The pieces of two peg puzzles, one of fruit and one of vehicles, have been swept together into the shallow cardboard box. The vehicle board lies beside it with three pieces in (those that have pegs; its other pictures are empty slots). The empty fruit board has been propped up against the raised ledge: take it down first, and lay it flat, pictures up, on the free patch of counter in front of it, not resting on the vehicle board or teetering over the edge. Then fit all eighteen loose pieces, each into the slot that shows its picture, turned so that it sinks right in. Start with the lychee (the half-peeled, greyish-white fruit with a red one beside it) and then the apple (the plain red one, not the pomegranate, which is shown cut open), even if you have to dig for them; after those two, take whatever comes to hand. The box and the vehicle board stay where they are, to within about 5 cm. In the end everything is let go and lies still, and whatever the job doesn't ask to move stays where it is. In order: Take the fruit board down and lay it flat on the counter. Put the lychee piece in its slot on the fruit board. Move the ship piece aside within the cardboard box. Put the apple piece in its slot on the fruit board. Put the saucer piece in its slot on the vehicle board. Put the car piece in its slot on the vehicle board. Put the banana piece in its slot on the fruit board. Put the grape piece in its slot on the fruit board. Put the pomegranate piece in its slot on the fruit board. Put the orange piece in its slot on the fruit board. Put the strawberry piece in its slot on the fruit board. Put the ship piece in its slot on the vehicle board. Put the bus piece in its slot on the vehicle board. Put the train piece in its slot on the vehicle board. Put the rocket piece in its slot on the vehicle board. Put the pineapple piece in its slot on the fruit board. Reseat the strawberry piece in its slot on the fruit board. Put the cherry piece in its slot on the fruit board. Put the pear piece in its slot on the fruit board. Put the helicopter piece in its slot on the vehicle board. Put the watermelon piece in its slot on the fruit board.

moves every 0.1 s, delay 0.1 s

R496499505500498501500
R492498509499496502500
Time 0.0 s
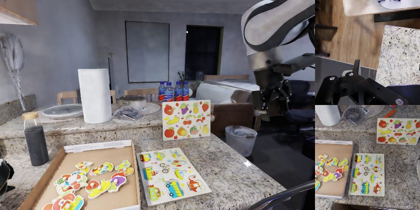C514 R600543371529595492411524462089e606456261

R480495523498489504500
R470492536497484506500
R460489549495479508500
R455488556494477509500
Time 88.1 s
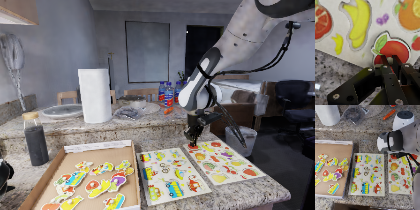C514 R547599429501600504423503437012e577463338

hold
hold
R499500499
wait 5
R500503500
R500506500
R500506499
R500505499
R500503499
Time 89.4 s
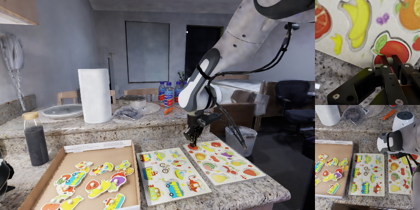C514 R547600429501600504423503437012e577463338

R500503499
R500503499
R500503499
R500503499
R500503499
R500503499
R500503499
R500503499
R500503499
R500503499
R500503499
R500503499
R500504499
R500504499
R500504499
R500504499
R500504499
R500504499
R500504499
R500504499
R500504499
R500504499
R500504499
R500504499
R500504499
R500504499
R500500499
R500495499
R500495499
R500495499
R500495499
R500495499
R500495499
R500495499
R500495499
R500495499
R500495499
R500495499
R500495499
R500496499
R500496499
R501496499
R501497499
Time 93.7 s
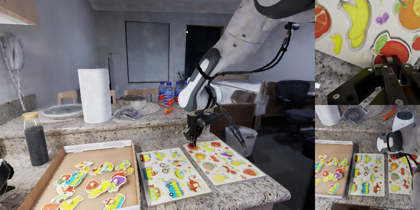C514 R546600429501600504423503436012e577463338

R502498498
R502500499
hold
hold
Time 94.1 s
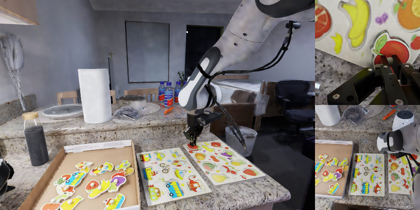C514 R546599429501600504423503436012e577463337

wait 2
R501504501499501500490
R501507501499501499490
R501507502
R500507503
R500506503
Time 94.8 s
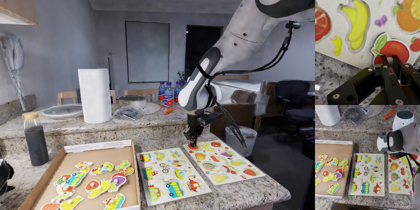C514 R547599429501600503422503437012e577463338

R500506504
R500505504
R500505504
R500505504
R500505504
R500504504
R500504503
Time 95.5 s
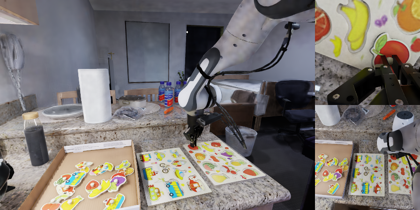C514 R547600429502600503422503437012e577463338

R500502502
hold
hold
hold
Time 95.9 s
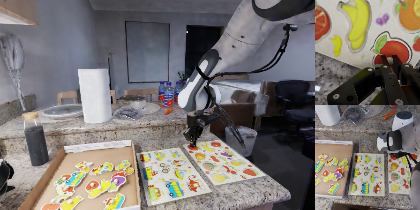C514 R547601429502600502422503437012e576464339

hold
R500500500500500499514
R500500500500500499514
R500500500500500499514
R499500499500500500506
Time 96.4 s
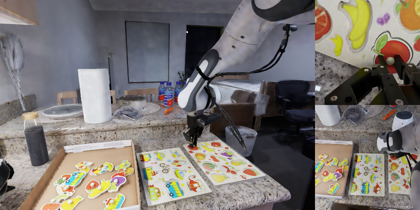C514 R547601430502600503422503437023e576464339

R499500498
R499500498
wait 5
R500493499
R500486499
R496473497500498500500
R493461495500496500500
R479455489499488500500
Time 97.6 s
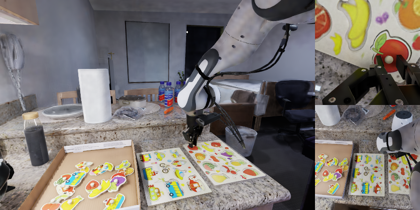C514 R546599430502600503423504437026e576463338

R466455483499480500500
R453463476499472500500
R445471472499467500500
R443480471499464500500
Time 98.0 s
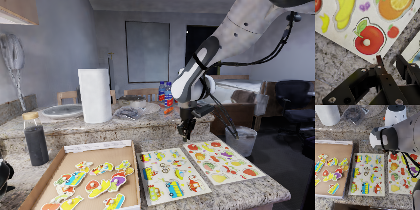C514 R535589425502600503435503424026e576460333

R443485472498463500500
R444488474498463499500
R444490476499463499500
R443493478499462500500
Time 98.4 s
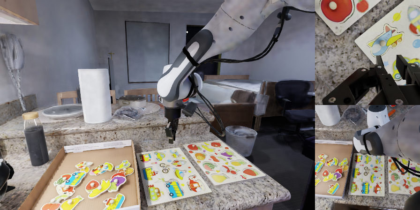C514 R516587415501600502466502406026e573460330

R441496478499462500500
R440498479499462500500
R439499480499463500500
R439499481499463500500
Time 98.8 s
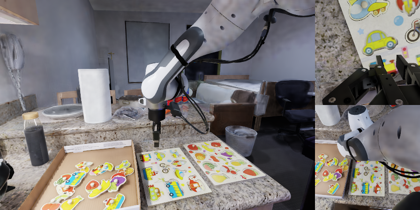C514 R498586406500600501502501400026e569461330

R438499481499463500500
R437498482499462500500
R436498482499462501500
R436498482499462501500
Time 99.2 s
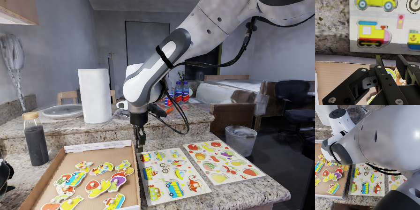C514 R479587397499600501538501407026e563465332

R436498482499463501500
R438498483500465501500
R440498485500466501500
R449498489500471501500
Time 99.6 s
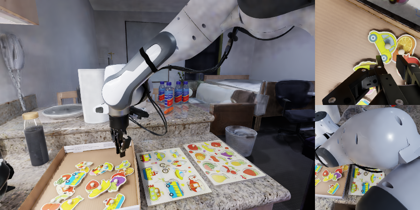C514 R461588389499600500568501426026e556471334

R456497493499475501500
R468496498499482501500
R476495502499486501500
R485494504500491500500
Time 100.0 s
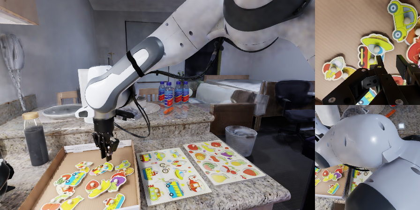C514 R450589384498600500582501443026e550476336

R490494505500494500500
R493493505500495500500
R495492505500496501500
R496492504500496501500
